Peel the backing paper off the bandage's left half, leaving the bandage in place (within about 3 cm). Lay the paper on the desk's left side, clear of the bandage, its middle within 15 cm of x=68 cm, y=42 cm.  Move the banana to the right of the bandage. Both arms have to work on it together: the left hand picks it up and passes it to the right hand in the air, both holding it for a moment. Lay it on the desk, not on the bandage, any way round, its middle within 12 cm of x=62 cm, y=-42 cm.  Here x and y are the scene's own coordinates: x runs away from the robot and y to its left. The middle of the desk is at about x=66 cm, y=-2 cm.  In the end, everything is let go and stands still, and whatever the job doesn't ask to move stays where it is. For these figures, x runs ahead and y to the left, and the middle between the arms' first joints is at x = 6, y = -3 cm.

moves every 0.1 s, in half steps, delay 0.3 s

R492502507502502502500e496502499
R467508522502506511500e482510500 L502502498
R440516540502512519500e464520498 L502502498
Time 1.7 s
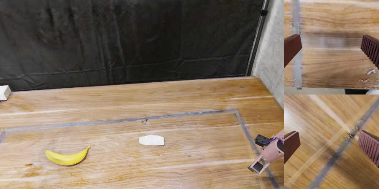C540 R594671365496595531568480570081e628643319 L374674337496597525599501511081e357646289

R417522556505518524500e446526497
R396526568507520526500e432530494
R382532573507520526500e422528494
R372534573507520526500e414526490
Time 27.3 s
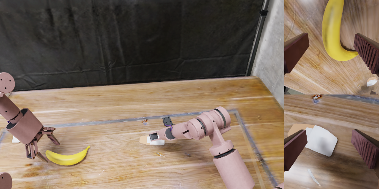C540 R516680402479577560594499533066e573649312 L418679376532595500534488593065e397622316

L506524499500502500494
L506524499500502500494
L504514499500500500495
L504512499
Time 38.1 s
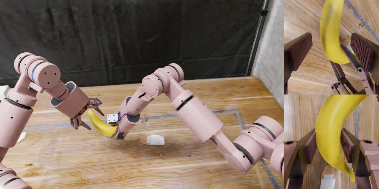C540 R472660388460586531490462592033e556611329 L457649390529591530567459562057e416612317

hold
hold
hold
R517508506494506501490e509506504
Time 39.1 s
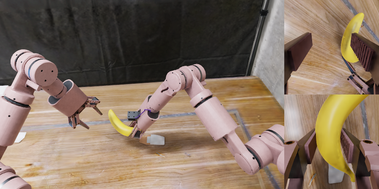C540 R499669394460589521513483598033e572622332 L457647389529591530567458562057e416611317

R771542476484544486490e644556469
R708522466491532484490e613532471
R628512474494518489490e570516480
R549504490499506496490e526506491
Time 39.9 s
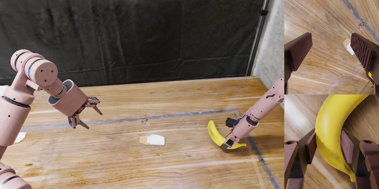C540 R576683390476596517556499583033e612640328 L457647389529591530567458562057e416611317

R500506500
R500514500
R500518500
R500518500
R500516500
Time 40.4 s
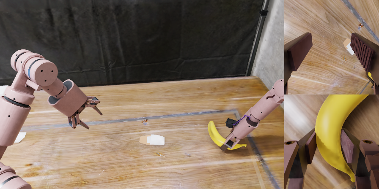C540 R576684390476596517556499583033e613641327 L457647389529591530567458562057e416611317

R500516500
R500510498
hold
R500500500500500500530
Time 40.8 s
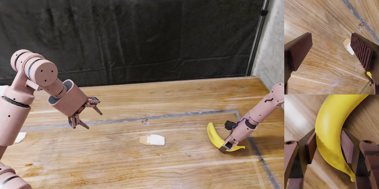C540 R576687391476595517556499583033e613642326 L457647389529591530567458562057e416611317

R500500500500500500530
R500500500500500500526
R500500500500500500509
hold
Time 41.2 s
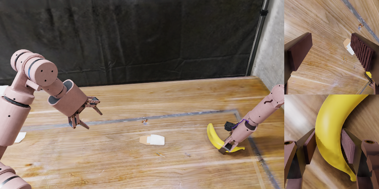C540 R576687390476595517556499583053e613643325 L457647389529591530567458562057e416611317

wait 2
R502490498
R505480497
R507476495
R507474497
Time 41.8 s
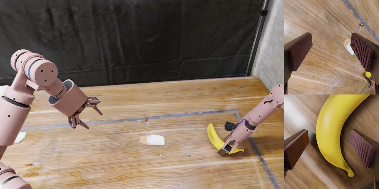C540 R576688390476596516556500583061e613643326 L457647389529591530567458562057e416611317

R506474499
R504472499
R502474498
R502472498
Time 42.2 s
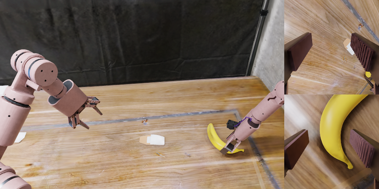C540 R577682389476596516556500583061e613641327 L457647389529591530567458562057e416611317

R502472500
R502472500
R502482500
R502482502
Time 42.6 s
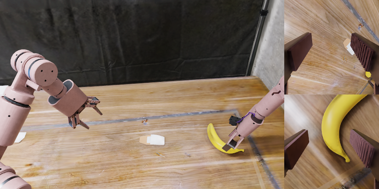C540 R577677388476596516556500583061e614638329 L457647389529591530567458562057e416611317

R502476500
R502484500
R500496500
hold
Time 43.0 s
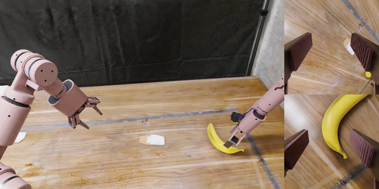C540 R578672388476596516556500583061e614636331 L457647389529591530567458562057e416611317

hold
hold
hold
hold
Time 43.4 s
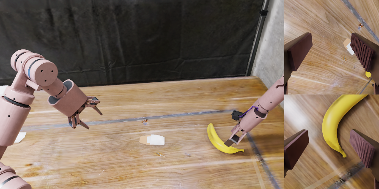C540 R578671388476596516556500583061e614635331 L457647389529591530567458562057e416611317

hold
hold
hold
hold
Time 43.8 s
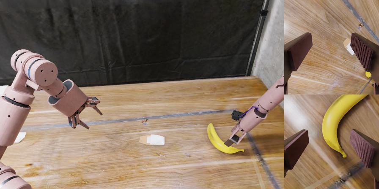C540 R578671388476596517556500583061e614635331 L457647389529591530567458562057e416611317

hold
hold
hold
hold
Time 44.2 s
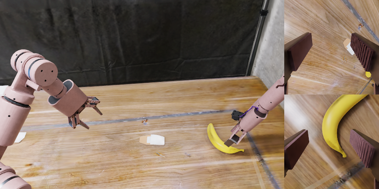C540 R578671388476596517556500583061e614635331 L457647389529591530567458562057e416611317

done
